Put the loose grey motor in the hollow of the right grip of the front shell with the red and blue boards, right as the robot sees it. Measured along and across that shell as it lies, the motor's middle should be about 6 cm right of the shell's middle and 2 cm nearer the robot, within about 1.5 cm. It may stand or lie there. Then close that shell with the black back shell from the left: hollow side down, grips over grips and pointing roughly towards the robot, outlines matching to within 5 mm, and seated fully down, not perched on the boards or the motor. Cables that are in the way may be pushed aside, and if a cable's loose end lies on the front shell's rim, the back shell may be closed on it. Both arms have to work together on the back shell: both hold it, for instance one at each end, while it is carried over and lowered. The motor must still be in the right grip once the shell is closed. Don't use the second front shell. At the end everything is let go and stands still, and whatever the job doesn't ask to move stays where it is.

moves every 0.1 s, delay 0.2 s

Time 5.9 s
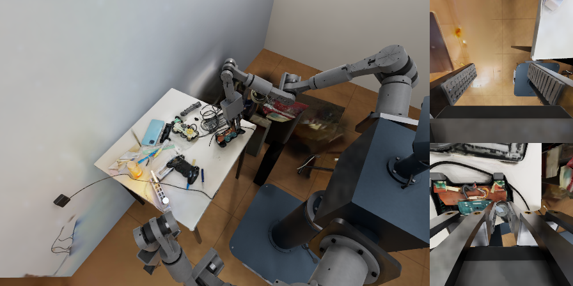C560 R531736410521598494577487563018e581681414 L460718265500600500555500584082e489697242

R501509500
R501508500
R500504500
hold
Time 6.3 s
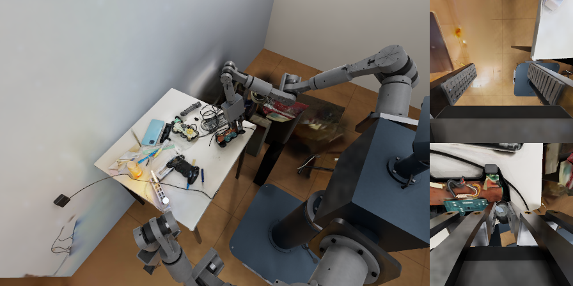C560 R533740410524597493577485563018e582682414 L460718265500600500555500584082e489697242

hold
hold
R500500500500500500514
R500500500500500500512
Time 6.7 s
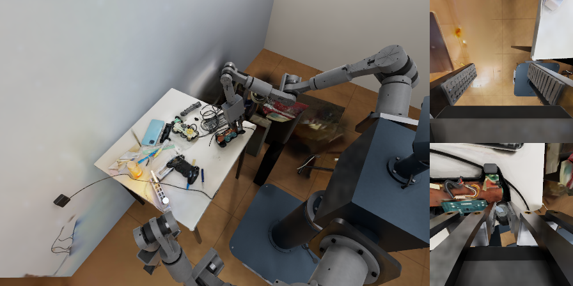C560 R533741410524597493577485562018e582682414 L460718265500600500555500584082e489697242

R500500500500500500509
hold
hold
hold
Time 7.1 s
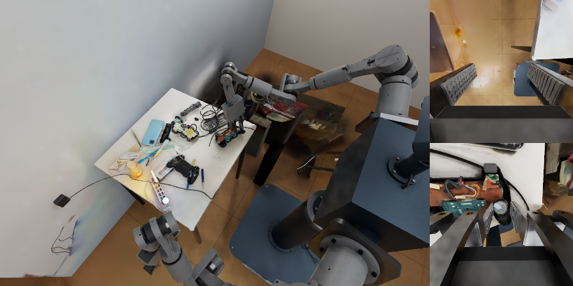C560 R533741410524597493577485562029e582682414 L460718265500600500555500584082e489697242

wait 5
R500493499500501500525 L501499508501504500472
R500486499500501500525 L502499515501508501472
R495474494499503501519 L504497531502517502480
R490463489499504502500 L506496545503525503500
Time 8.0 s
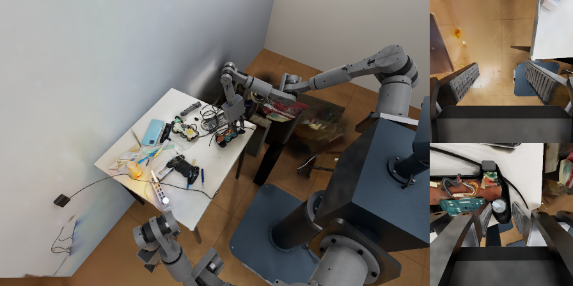C560 R534739410525597493577485562042e582681414 L460718267500600500557500582065e489697243

R477470473498511505500 L507495555504530504508
R466481459496518507500 L508495560504533504500e491488513
R463490451495519507500 L509494561504534504500e489485513
R463495450496518506500 L508494560504534504500
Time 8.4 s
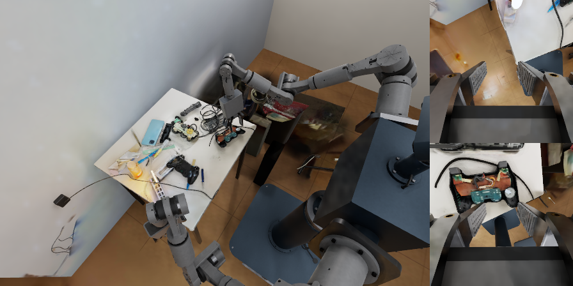C560 R527727402518598488585490551053e577677410 L463716287497600507584499554053e488694249

R463498450496517505500e491492475 L507495561504533504500
R463498450496517506500e493492479 L507495560504533504500
R464498452497517506500 L502496557504533504500
R464498451496516505500 L497497554504533504500
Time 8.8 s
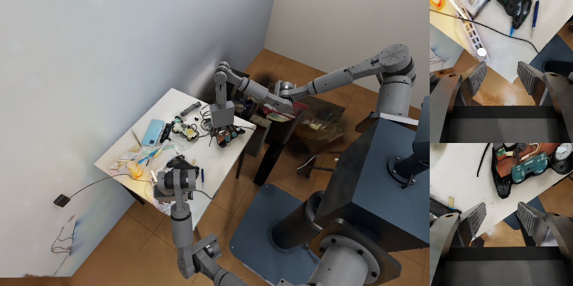C560 R510725381504598479597501525053e572674397 L466715313497599515600502506053e484687256

R464497450496516505500 L487500555505533504500
R464497450496517506500e496490480 L478503556504532504500
R464499450496518506500e497492492 L470506549504532504500
R465501456497519506500 L467507543504532504500
